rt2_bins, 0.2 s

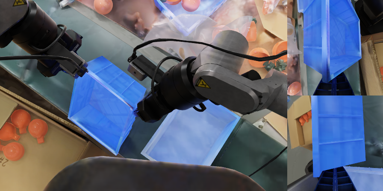R 306 14 194, -10 53 -84, 74 -52 -42, 0. L 400 168 198, -13 -40 -91, -83 54 -12, 0. Camera 119 -17 932, 30 3 -95, 8 -100 0

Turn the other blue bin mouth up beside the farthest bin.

0 131 125 123 133 137 127 255 130 125 123 134 138 129 255
